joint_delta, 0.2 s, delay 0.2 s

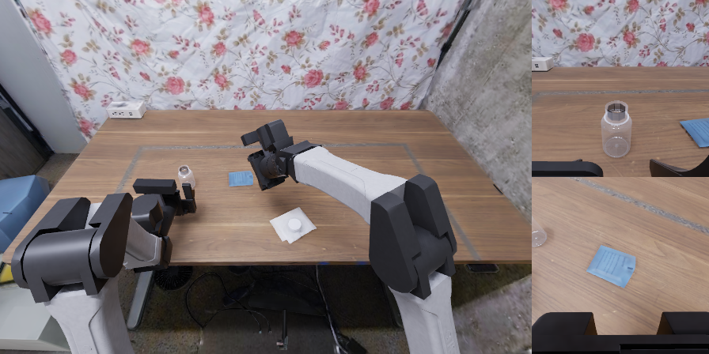R joints 30 128 108 -27 0 0, 494 29 81, 59 33 -74, 49 -87 1, 18. L joints 7 121 43 73 10 1, 500 283 44, 99 -5 -9, -5 -100 0, 74. Camera 11 43 627, 69 -3 -73, -3 -100 1

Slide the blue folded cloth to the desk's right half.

R508536493594500502501 L501496500506501501499
